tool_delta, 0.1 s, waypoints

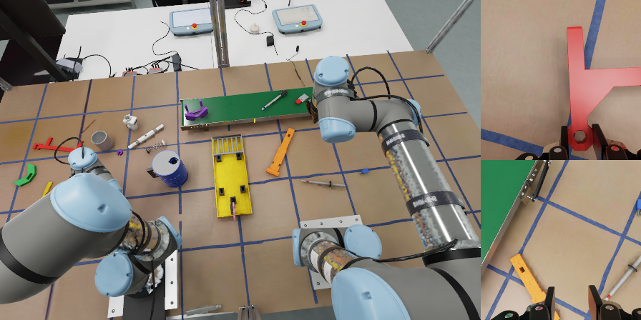R 268 737 480, 21 97 14, 54 1 -84, 35. L -571 969 293, -24 97 -10, -38 0 93, 26. Camera 1019, -2 91 42, 100 2 0

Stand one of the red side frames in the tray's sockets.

R572537497495500521499 L500500499500500499474
